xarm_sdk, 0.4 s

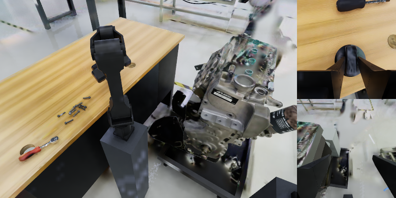R 354 -315 276, 75 -1 -66, -3 -100 -1, 86. L 243 524 54, 29 39 -88, 91 -40 12, 21. Camera -325 40 618, 62 31 -72, 43 -90 -1
right.set_servo_cartesian([354.0, -315.3, 276.2, -178.8, -48.8, -2.3])
right.set_gripper_position(850)
left.set_servo_cartesian([243.2, 523.6, 53.6, 172.3, -27.7, 69.7])
left.set_gripper_position(208)

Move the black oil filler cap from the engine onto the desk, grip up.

right.set_servo_cartesian([354.1, -315.3, 276.5, -178.9, -48.8, -2.3])
left.set_servo_cartesian([242.9, 523.5, 37.4, 172.4, -27.6, 69.7])
left.set_gripper_position(0)
